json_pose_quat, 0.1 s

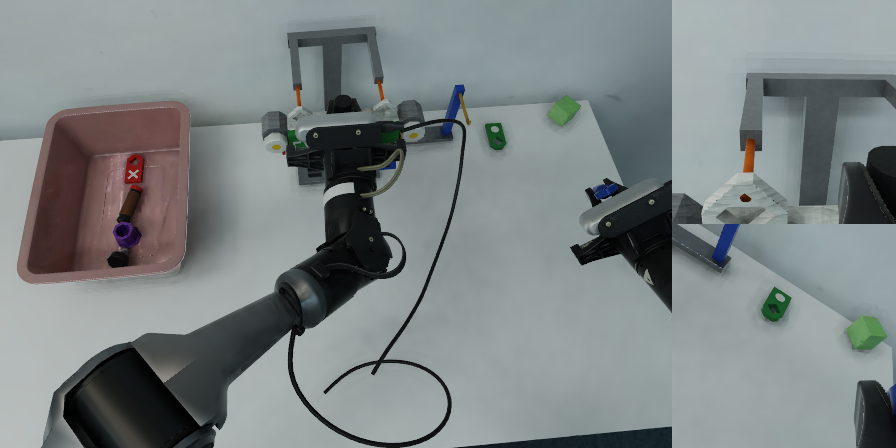R 367 -384 163, 92 0 -40, 22 -83 51, 18. L 504 -57 214, 100 -6 -7, -6 -100 0, 22. Camera 95 1 703, 45 -5 -89, -12 -99 0
{"right": {"position": [0.367, -0.384, 0.163], "rotation": [0.161, 0.801, 0.241, 0.524], "gripper": 0.018}, "left": {"position": [0.504, -0.057, 0.214], "rotation": [0.023, 0.732, -0.023, 0.681], "gripper": 0.022}}

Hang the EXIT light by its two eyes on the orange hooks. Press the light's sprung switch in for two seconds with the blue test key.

{"right": {"gripper": 0.002}, "left": {"position": [0.510, -0.057, 0.215], "rotation": [0.023, 0.730, -0.025, 0.683], "gripper": 0.000}}
